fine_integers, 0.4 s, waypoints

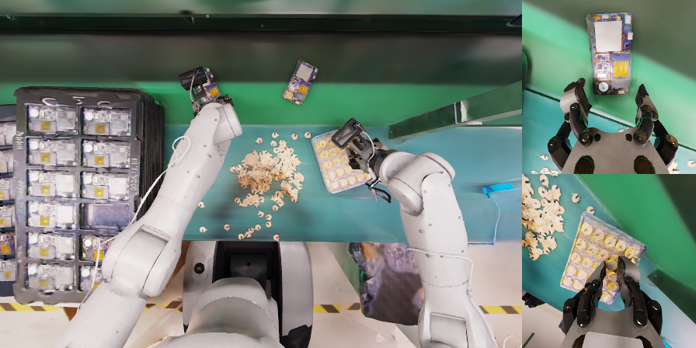R 426 -306 96, 34 26 -90, 71 -70 6, 18. L 565 91 12, 42 20 -88, 40 -91 -2, 83. Camera 367 -63 854, -2 1 -100, 1 -100 -1
42605,-30633,9593,-27240,-11618,-6425,1835,56459,9136,1176,-28810,-6018,-7091,8315

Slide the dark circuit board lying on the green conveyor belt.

42603,-30635,9590,-27241,-11619,-6430,800,56425,9136,420,-28809,-6035,-7057,8306
